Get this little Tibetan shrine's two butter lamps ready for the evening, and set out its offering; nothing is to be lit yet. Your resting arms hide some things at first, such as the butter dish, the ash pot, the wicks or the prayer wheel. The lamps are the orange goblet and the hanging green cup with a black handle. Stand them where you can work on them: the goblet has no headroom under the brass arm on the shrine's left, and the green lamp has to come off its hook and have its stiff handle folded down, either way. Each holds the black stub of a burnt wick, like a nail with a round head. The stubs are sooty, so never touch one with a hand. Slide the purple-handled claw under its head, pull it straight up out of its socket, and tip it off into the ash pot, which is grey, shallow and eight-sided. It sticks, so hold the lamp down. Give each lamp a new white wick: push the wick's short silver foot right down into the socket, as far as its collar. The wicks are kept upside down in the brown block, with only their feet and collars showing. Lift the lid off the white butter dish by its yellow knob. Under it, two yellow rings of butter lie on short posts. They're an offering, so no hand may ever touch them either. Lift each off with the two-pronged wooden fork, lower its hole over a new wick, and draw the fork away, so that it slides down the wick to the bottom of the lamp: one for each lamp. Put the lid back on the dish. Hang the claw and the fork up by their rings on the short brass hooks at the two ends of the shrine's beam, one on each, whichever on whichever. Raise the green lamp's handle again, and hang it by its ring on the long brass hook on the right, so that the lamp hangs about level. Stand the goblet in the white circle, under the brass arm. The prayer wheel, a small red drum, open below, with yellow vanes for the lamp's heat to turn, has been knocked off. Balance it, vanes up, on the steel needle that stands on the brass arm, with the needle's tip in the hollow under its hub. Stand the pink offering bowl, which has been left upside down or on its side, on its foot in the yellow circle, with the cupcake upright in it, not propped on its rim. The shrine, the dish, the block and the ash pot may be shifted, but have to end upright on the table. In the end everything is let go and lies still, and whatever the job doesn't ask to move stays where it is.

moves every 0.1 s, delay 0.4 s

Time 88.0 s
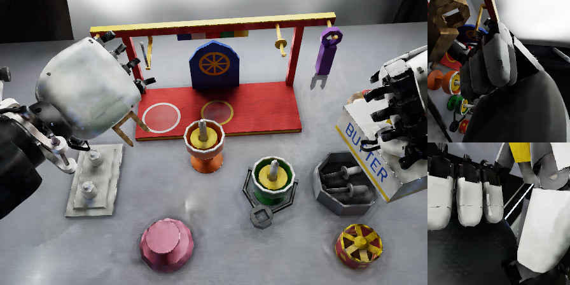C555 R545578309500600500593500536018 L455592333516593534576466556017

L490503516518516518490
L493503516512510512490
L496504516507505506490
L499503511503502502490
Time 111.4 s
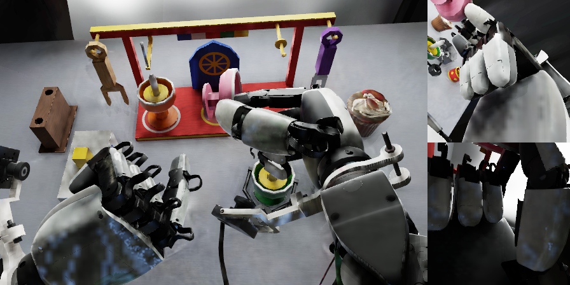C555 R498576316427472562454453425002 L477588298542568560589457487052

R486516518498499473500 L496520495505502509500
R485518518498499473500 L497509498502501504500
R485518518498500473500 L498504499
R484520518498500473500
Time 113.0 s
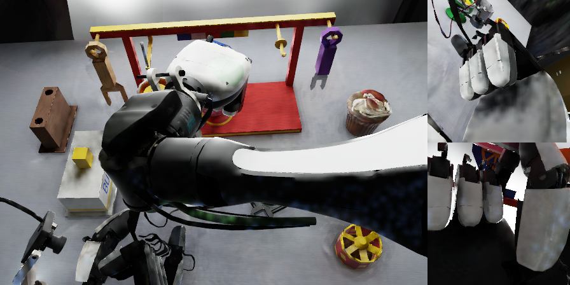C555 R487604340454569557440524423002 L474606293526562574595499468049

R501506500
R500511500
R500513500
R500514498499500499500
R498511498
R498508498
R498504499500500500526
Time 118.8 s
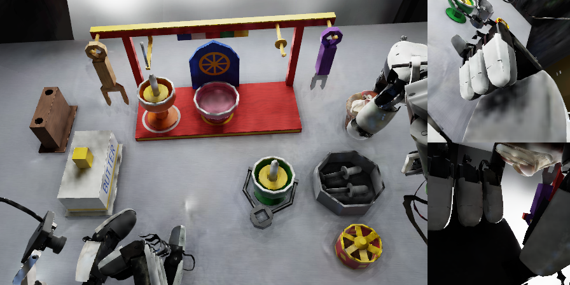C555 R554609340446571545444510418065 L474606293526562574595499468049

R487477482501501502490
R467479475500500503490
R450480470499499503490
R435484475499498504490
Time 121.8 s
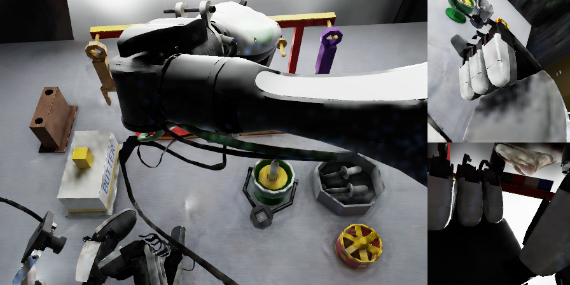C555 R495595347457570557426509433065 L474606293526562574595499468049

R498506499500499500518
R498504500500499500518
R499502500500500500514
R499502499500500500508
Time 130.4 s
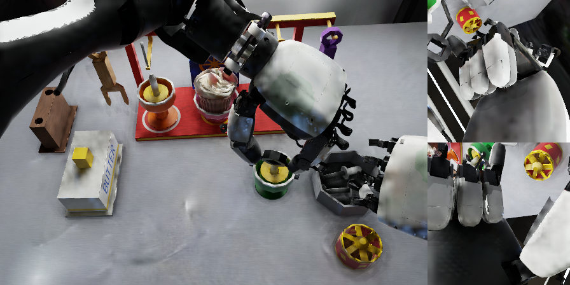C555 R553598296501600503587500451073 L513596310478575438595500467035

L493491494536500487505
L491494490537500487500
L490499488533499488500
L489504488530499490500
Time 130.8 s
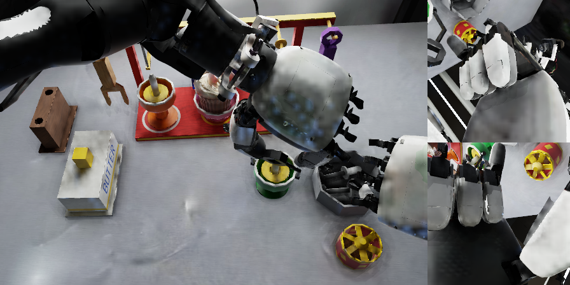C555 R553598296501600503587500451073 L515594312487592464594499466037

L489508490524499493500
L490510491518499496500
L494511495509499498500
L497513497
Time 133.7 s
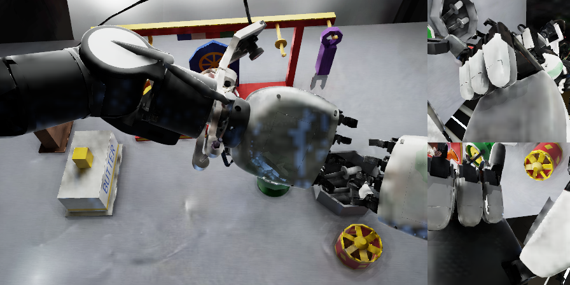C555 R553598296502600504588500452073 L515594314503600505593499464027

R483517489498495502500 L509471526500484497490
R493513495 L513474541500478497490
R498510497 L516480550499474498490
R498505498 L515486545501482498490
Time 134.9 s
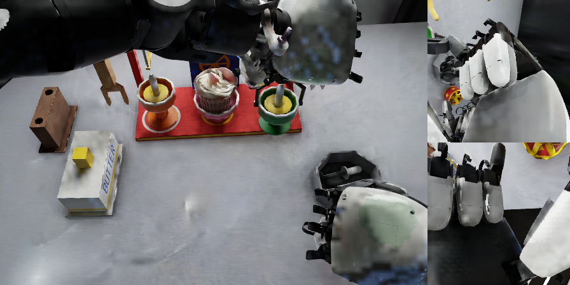C555 R540605289502600505594500467073 L517585337499600501600501504027

hold
hold
hold
hold
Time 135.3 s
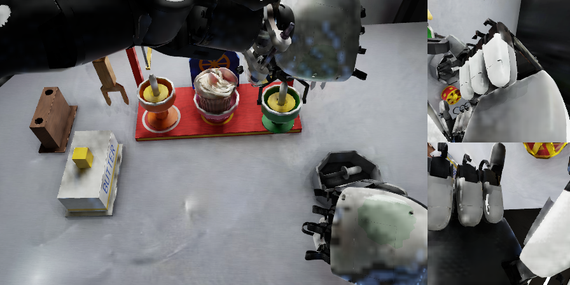C555 R540605289502600505594500467073 L518583337500600501600500504027

R500504500 L499500506
R500507500 L498500512499500498490
R500511499 L498501516
R500512499 L497503517
R500512499 L499504514
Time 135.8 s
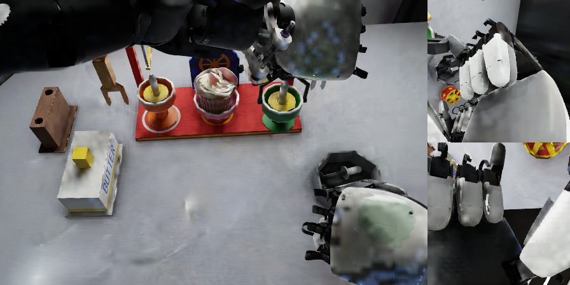C555 R540606289501600505594500467073 L518583337500600501600500503027

R500512499 L501504512
R499511499 L501504511
R499510499 L500504511
R499508499 L500504509
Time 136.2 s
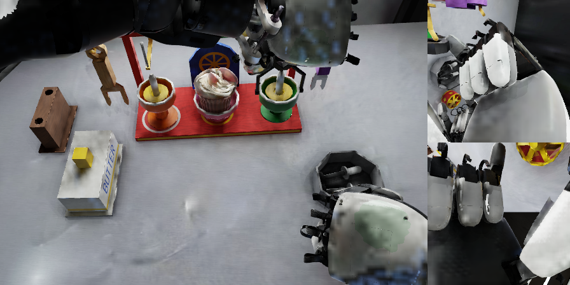C555 R540609289502600505594500467073 L517583342502600501600498504027

R500506500 L500505508
R500505500 L500506505
R500504500 L500507503
R500503499499500500460 L500506501500500501523
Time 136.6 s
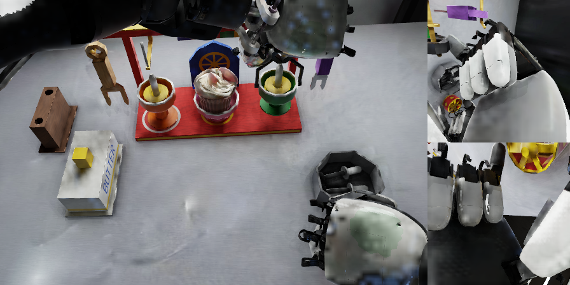C555 R540613289501600505594500467073 L517584347502600501600498504027

R500502499499500500460 L501504500500500501523
R500501500500500500470 L500503500500500500514
R500500500500500500485 L500502500500500500511
R500501500500500500485 L499502500499500500508
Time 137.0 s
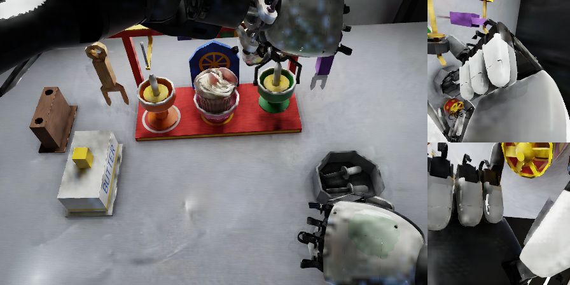C555 R540614289501600504594500467063 L517586348502600501600498504027

R500500500500500500486 L499502500499500501506
L499502500500500501505
L501501499500500500505
L501500499500500500505
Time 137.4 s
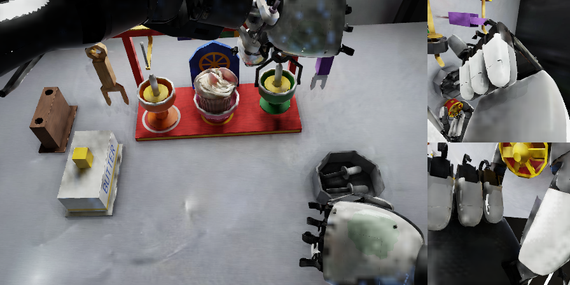C555 R540614289501600504594500466049 L518586349502600501600498504039

hold
hold
hold
hold
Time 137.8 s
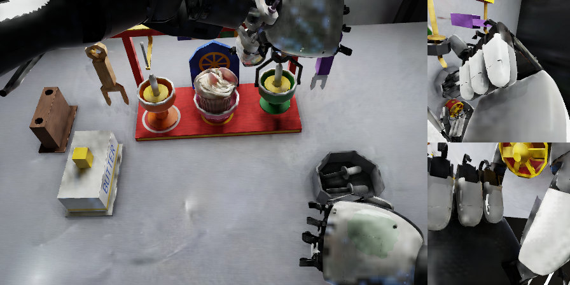C555 R540614289501600504594500466049 L517586349501600501600498504039

hold
L500491492
L500483485
R500492500 L500477482
R500484500 L495477484
R499477501 L482482484500499499500
R498474505502499501490 L472486483499497499500
R489470513505497506490 L453487476498495499500
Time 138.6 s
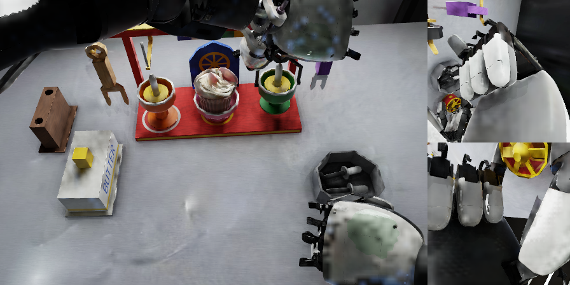C555 R540614289501600503594500466049 L519582343501600500600499503040

R481467520507496510490 L440487469497493499500
R468462531508493514490 L431489465497492500500
R459458538509490516490 L429491464497491500500
R454457546510486515490 L429494462496491499500
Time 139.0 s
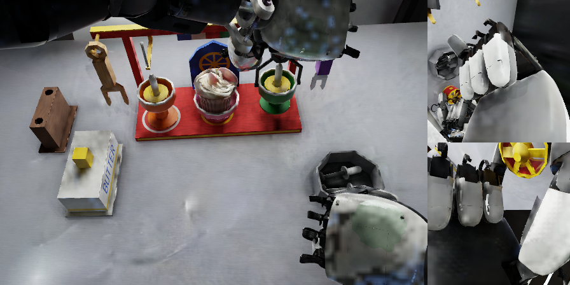C555 R538607289499600503595502468049 L513577337502600499600498505040

R450460545508484514490 L430495462496491499500
R447462547508483509490 L430498461496490500500
R445463547508483506490 L430499459495490501500
R442464548507484501490 L431500457495490501500
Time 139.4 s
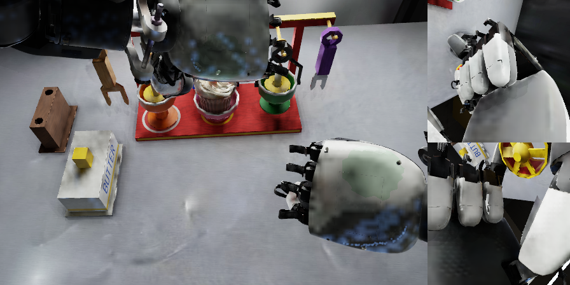C555 R524592300478597507595523480049 L488573322504600493599497515040

R440465546505485497490 L433499456496491500500
R437465547505489493490 L439500456496491501500
R435466546505492490490 L444500456496492502500
R433470544504497487490 L461499467497494502500
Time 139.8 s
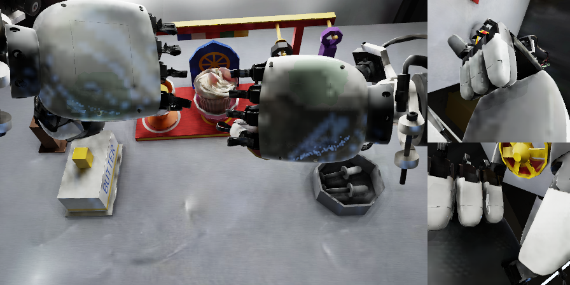C555 R509582315470595506595530499049 L467572309506599488597497524040

R431473542502501485490 L475501477497496503500
R439482534501503488490 L489500489
R447489524501504490490 L496500495
R465501511499502494490 L498500498
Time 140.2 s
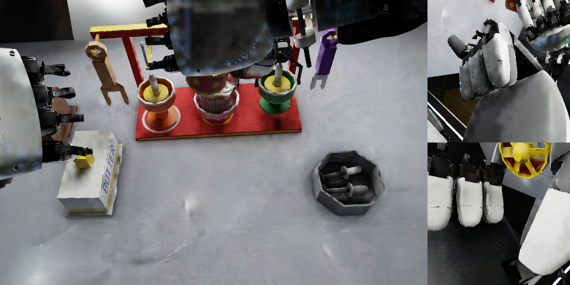C555 R488571335484599504599515508049 L446572293507598484594498534040

R479509504500500497490
R492508500
R499505500
hold
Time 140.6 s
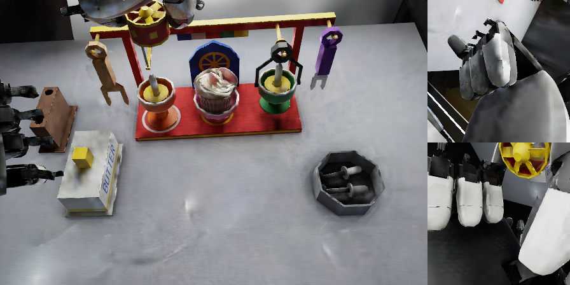C555 R471567346499600504600501502049 L444572290506598483594500535040

hold
hold
R501506502498501499490
R503513504497501499490
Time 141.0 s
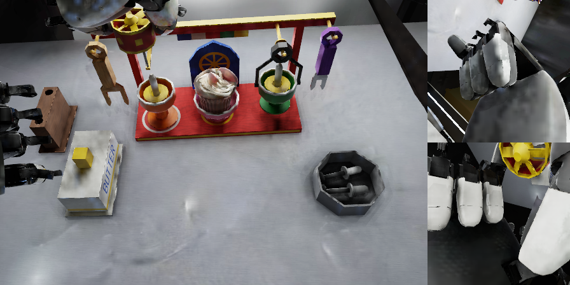C555 R469569345500600503600500502049 L444572290507598483594500535040

R503517504
R501521499
R499518497
R498514497
R498510498
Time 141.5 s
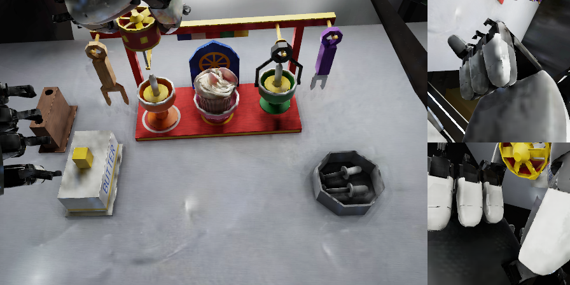C555 R471572348500600502600500500049 L444572290506598483594500535040

R498508499
R499506500499500500526
R500505500500500499526
R500505500500500499516
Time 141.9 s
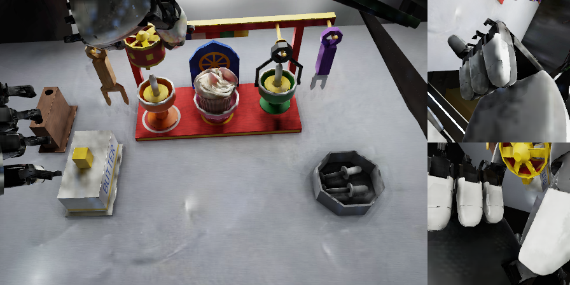C555 R471577347501600501600499501049 L444572290507598483594500535040

R499503498500499500510
R498501498500499500507
R499501499500500500505
R500501499500500500505
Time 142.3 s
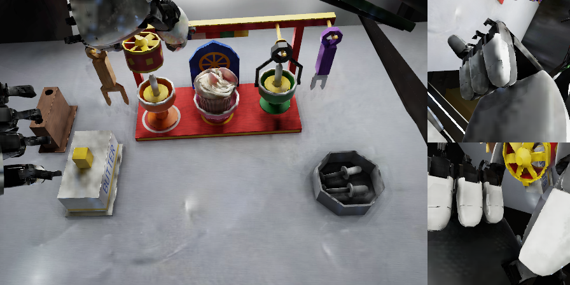C555 R471579347501600501600499500061 L444572290507598483594500535040

hold
hold
hold
hold
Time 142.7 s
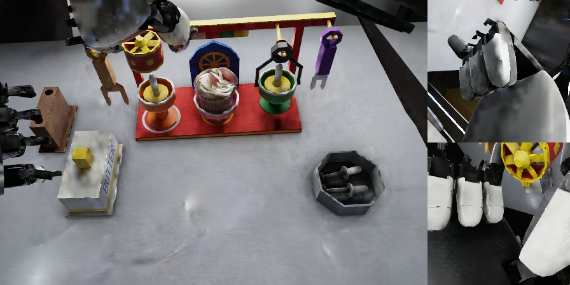C555 R471579347501600501600499501064 L444572290507598483594500535040

R500489500
R500477500
R499466501
R499461502
R504468500
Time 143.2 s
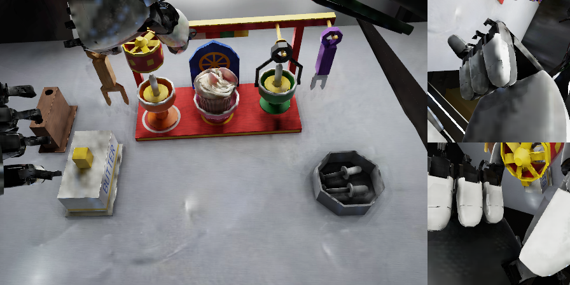C555 R470579346501600500600499501064 L444572290507598483594500535040

R508476497501501500500
R522482486501503500500
R535485477502505500500
R550492469503506501500
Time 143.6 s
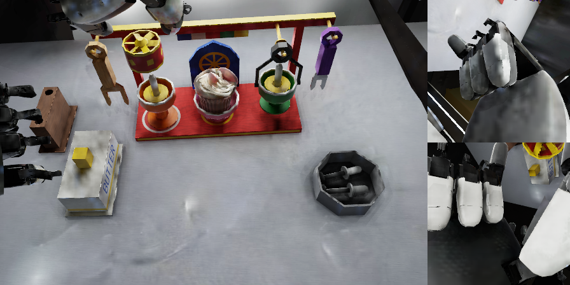C555 R470567346501600501600499501064 L444572290507598483594500535040

R560498466504508501500
R563504465503509501500
R561506466503508500500
R548506473502506500500
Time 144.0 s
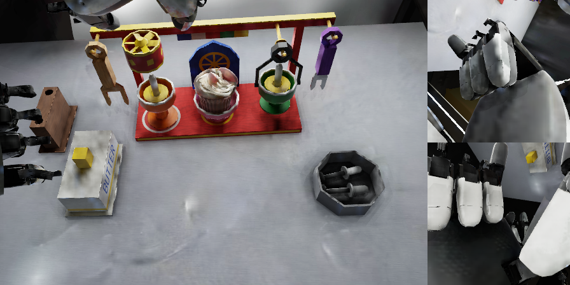C555 R479562336501600501600499496064 L444572290507598483594500535040

R537503480502504500500
R521501491501503500500
R510500497
R502499500
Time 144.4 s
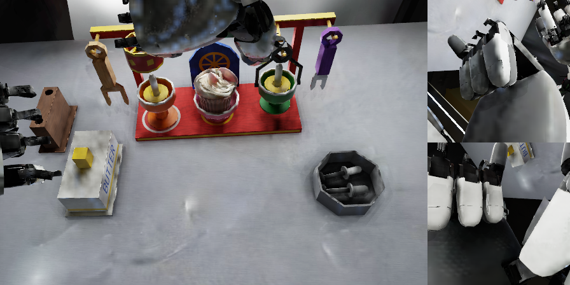C555 R499564323501600503599499486064 L444572290507598483594500535040

hold
hold
hold
hold
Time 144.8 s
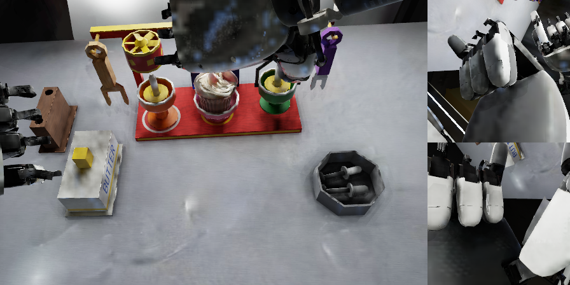C555 R504564321501600504599499484064 L444572290507598483594500535040

hold
hold
hold
hold
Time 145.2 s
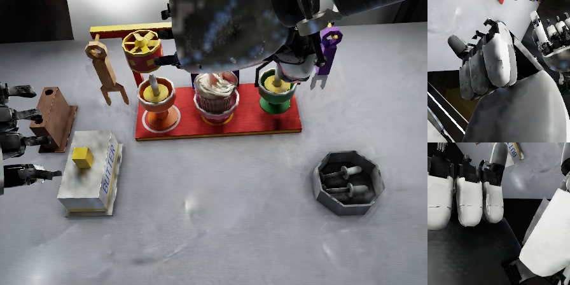C555 R504564321501600504599499484064 L444572290507598483594500535040

hold
hold
hold
hold
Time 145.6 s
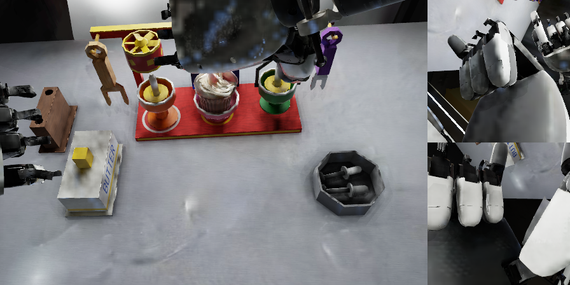C555 R504564321501600504599499484064 L444572290507598483594500535040

hold
hold
hold
hold
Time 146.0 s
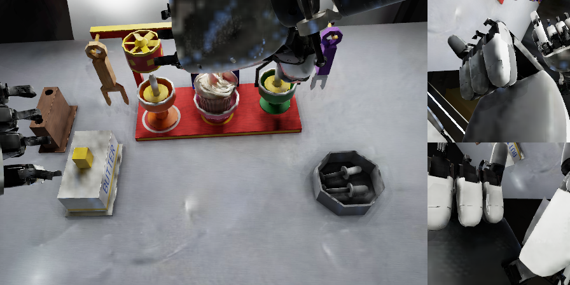C555 R504564321501600504599499484064 L444572290507598483594500535040

done
